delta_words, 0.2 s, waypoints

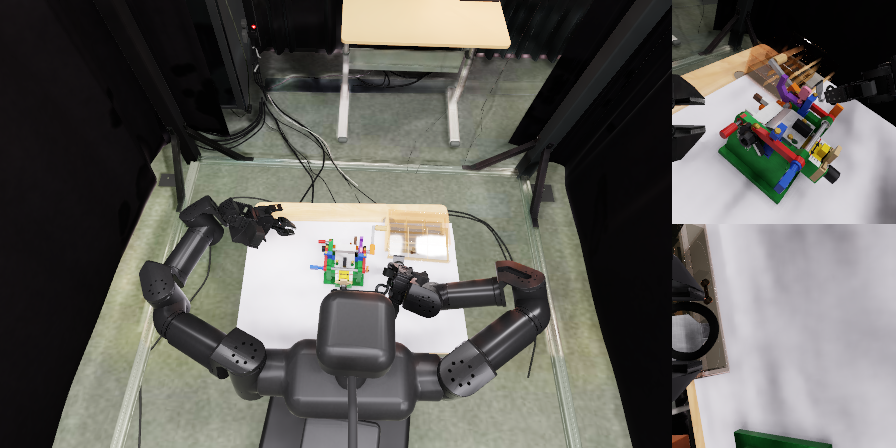R 229 1238 465, 12 80 59, -95 -7 29, 44. L -141 1127 565, 81 59 2, -47 67 -57, 15. Camera 1337, 1 89 46, 100 -1 0

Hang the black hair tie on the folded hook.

R right 1 down 7 near 3 tipaway 2 ccw 4 tipright 2 close 2 L right 0 close 1
